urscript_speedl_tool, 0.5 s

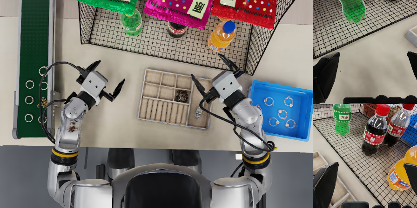R 138 730 164, -50 37 78, 79 -19 59, 82. L -129 805 164, 49 45 75, 80 12 -59, 82. Camera 866, 0 100 9, 100 0 0

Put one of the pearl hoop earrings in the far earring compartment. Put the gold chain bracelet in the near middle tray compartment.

speedl(in_tool([-0.042, -0.023, -0.116, 1.24, -0.53, -0.71]), a=5) # right
rq_move(0) # right
speedl(in_tool([0.023, 0.008, -0.118, -1.11, -0.47, 0.80]), a=5) # left
rq_move(0) # left
